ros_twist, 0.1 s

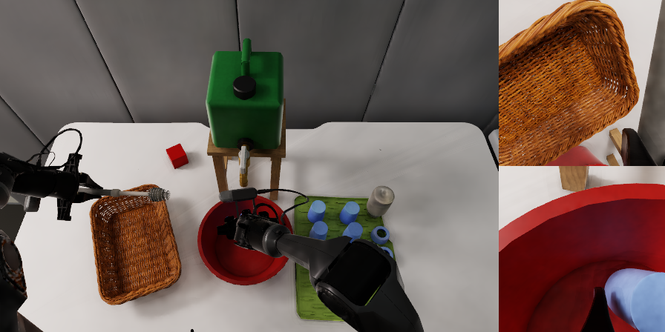R 362 19 46, 48 8 -87, 19 -98 1, 55. L 372 368 170, 30 -38 -88, 94 -3 33, 14. Camera -6 -23 896, 54 4 -84, 5 -100 -2

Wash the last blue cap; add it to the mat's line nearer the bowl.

right_twist: {linear: {x: -0.002, y: -0.003, z: 0.001}, angular: {x: 0.00, y: 0.00, z: 0.00}}
right_gripper: {position: 0.052}
left_twist: {linear: {x: 0.000, y: 0.000, z: 0.000}, angular: {x: 0.00, y: 0.00, z: 0.00}}
left_gripper: {position: 0.000}
